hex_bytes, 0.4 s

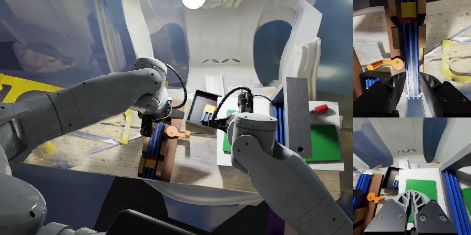R 151 860 250, 5 90 44, 99 0 -11, 0. L -49 941 278, 6 100 -1, -97 6 24, 26. Camera 992, 0 96 29, 100 0 0

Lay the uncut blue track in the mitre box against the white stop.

800800800800800800FFF7E97F7866770805808FFF
